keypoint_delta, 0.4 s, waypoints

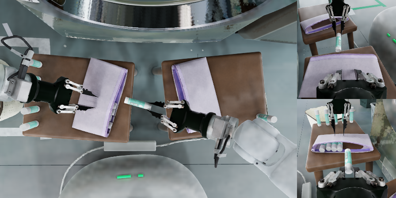R 45 680 -44, -80 55 23, 28 0 96, 18. L -115 669 -28, 68 71 -20, -28 0 -96, 30. Camera 956, 6 100 -3, 100 -6 0

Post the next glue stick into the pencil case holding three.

R459508511505500518495500483 L500500500502499505499499496
